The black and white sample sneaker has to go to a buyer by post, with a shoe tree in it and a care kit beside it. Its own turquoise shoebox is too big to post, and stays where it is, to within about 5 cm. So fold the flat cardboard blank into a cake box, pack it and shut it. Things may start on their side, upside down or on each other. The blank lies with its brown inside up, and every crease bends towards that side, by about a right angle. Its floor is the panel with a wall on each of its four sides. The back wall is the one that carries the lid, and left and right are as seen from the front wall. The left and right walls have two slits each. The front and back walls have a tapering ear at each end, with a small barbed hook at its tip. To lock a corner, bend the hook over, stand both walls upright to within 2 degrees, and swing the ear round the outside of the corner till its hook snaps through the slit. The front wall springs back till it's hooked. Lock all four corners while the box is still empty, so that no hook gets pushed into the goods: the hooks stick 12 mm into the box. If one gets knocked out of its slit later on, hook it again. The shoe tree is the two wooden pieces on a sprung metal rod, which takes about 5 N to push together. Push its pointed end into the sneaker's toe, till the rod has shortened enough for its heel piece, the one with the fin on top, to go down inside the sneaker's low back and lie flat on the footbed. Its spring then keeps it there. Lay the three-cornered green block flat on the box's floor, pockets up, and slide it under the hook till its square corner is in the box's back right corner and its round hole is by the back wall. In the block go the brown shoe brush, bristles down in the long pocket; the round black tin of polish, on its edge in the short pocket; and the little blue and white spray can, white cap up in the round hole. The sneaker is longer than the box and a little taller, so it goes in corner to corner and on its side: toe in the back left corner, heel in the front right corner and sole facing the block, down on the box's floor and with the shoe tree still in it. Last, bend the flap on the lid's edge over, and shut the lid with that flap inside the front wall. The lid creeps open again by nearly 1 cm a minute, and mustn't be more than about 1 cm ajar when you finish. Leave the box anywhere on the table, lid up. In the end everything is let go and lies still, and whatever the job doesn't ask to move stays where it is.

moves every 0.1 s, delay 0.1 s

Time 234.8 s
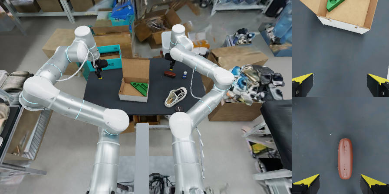C558 R557779514501600500535500594062e618695403 L397748468500600500512500401085e372641348

R501501504500499500500
R501501504
R502501504
R502502504
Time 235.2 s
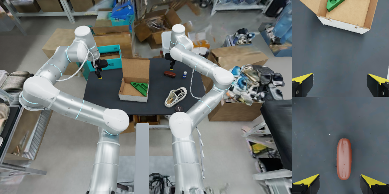C558 R558780515501600500534500594062e617695404 L397748468500600500512500401085e372641348

R502502505
R501501505
R501501504
R501501503
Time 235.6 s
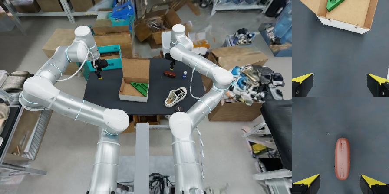C558 R558780516501600500534500594062e617695404 L397748468500600500512500401085e372641348

R501500502
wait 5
R500506500
R499512500
R500517499
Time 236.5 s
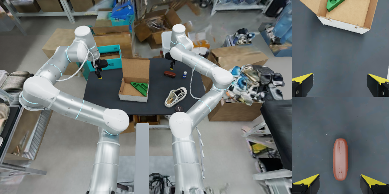C558 R559781517500600500534500594062e616696404 L397748468500600500512500401085e372641348

R500518498
R500518497
R499518497500501500500
R500513497
